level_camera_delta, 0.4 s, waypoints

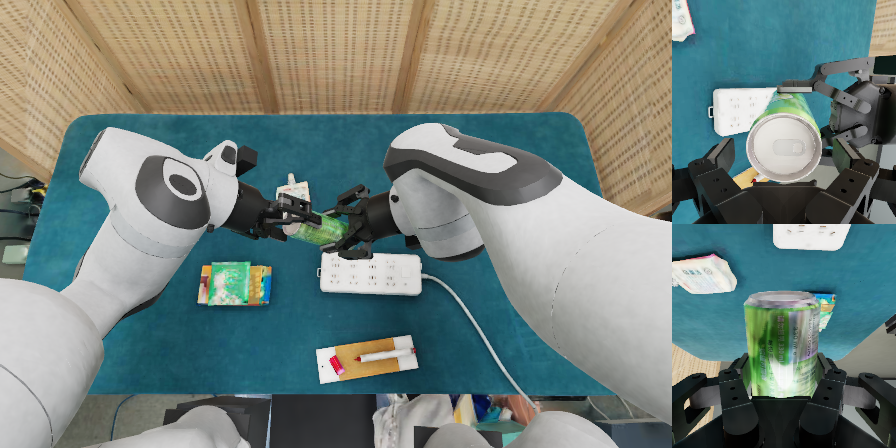R -16 663 251, -80 61 -1, 1 0 -100, 54. L -66 620 238, 68 73 -1, 73 -68 2, 85. Camera 854, 0 93 37, 100 0 0

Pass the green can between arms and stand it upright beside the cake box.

R500500501500500500460 L510504510502499496501
